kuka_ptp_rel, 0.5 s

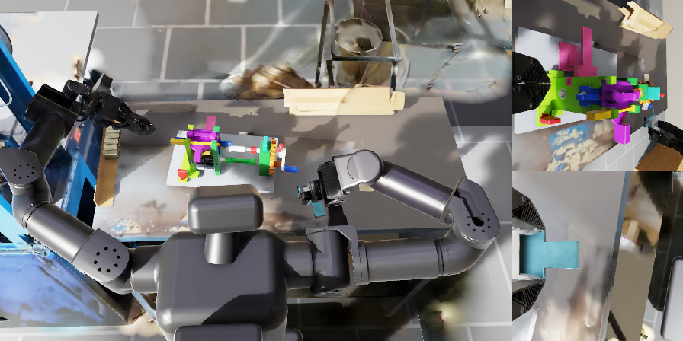R joints -13 -102 5 -145 24 -40 63, 289 -254 108, 33 5 -94, -16 99 -1, 58. L joints -101 57 -107 -65 63 -9 -84, 510 247 169, -10 -81 -57, -99 12 0, 0. Camera -323 -65 1276, 52 -1 -85, -2 -100 0

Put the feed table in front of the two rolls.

R: PTP_REL {A1 24.65, A2 -15.43, A3 -23.66, A4 -4.26, A5 -6.12, A6 18.88, A7 -5.15}
R: GRIP(44.1)
